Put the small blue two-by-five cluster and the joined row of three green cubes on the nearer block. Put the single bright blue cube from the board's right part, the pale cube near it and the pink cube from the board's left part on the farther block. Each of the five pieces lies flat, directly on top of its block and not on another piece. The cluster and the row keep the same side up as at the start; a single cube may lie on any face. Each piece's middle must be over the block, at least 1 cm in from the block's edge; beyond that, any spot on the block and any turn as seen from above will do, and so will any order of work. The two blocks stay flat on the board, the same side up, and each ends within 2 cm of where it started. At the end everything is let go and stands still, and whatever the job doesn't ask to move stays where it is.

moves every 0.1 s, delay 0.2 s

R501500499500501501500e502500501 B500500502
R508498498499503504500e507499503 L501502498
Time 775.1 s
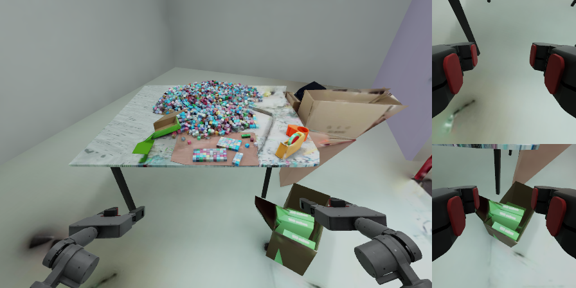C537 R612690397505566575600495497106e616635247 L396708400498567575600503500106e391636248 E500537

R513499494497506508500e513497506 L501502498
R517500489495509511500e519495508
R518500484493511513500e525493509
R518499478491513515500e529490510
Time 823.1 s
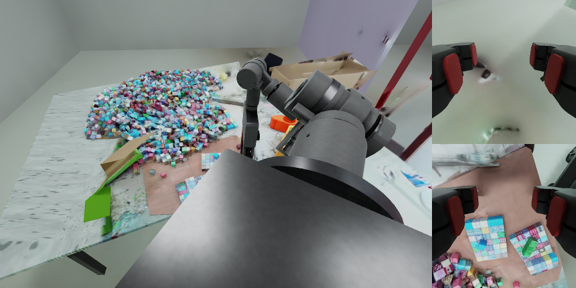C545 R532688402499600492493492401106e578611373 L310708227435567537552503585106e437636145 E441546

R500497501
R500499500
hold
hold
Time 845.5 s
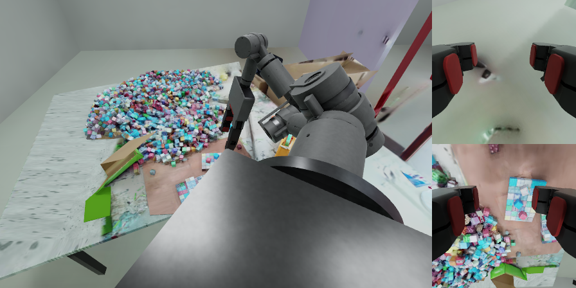C545 R516673434480598498514500401106e566602385 L311708227435567537552504585106e437636145 E441546

hold
hold
hold
hold
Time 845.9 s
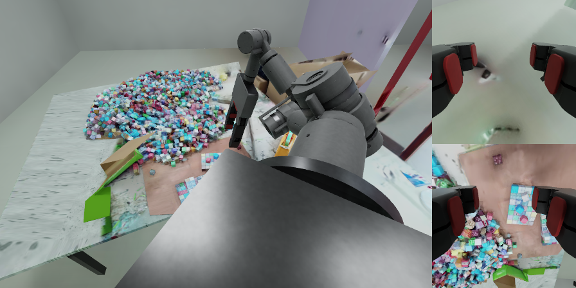C545 R517673434480598497514500401106e566601386 L311708227435567537552504585106e437636144 E441546

hold
hold
hold
hold
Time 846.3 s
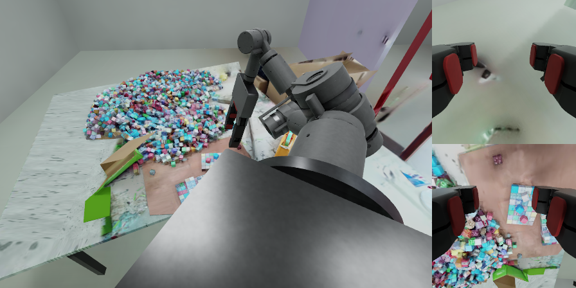C545 R517673434480598497514500401106e566601386 L311708227435567537552504585106e437636144 E441546

hold
hold
hold
hold
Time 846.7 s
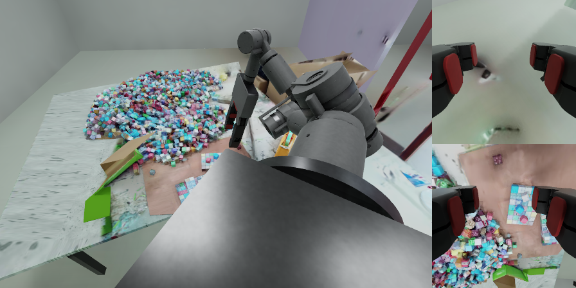C545 R517673434480598497514500401106e566601386 L311708227435567537552504585106e437636144 E441546

hold
hold
hold
hold
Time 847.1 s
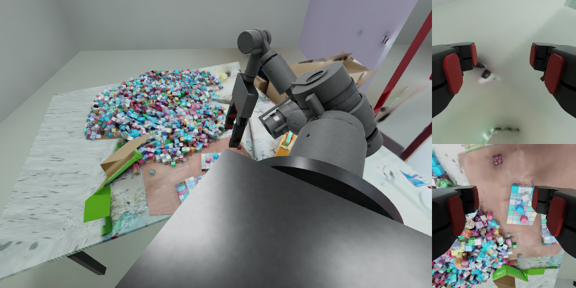C545 R517673434480598497514500401106e566601386 L311708227435567537552504585106e437636144 E441546

done
